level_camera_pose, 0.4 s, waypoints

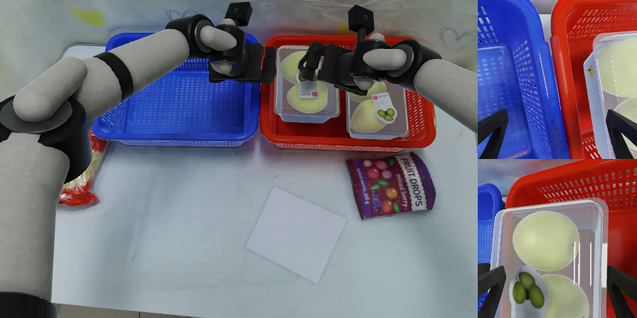R 134 667 459, -38 77 51, 89 45 -3, 89. L -5 681 470, 36 87 33, 93 -30 -23, 89. Camera 826, -4 93 38, 100 5 0
R533667365462577551589545497089 L499670368536587533593470477089

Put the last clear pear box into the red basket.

R533670366462577551589545498090 L502673367536587534593470479090
